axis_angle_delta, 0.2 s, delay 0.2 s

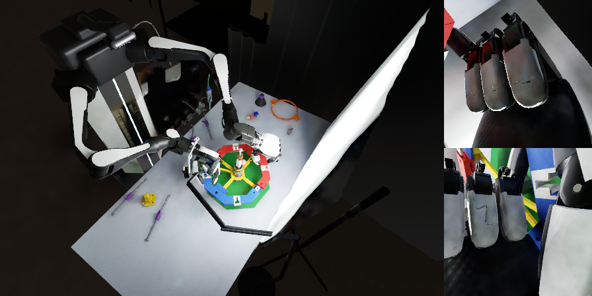R 466 -16 99, 35 -35 -87, -69 -72 1, 31, tips 39 95 68, 40 40 73, 23 74 8, 39 72 -5, 53 72 -17. L 583 221 98, 36 -34 -87, 69 72 0, 30, tips 30 -100 72, 31 -44 74, 20 -74 9, 32 -73 -5, 47 -73 -20. Camera 792 -290 1024, -36 40 -84, 74 67 0

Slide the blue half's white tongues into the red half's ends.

right position: 0.0 0.6 -0.1; rotation: 0.36 0.93 0.02 1.0; gripper: 0.0; thumb: 0.0 0.0 0.0; index: 0.0 0.0 0.0
left position: 0.0 0.0 0.0; gripper: 0.0; thumb: 0.0 0.0 0.0; index: 0.0 0.0 0.0; ring: 0.0 0.0 0.0
